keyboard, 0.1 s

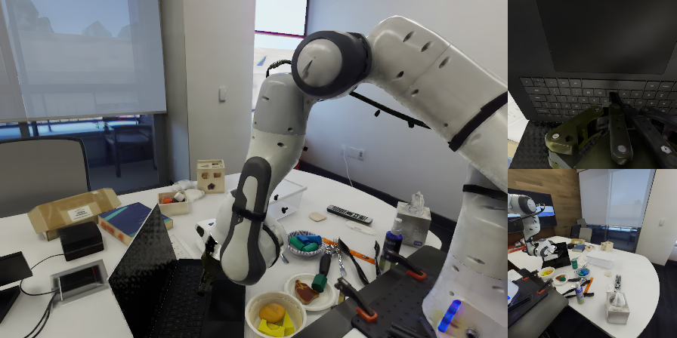R -125 606 644, -33 94 11, -4 11 -99, 0. Camera 653, 1 34 94, 100 -3 0

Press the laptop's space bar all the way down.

> f3 x1
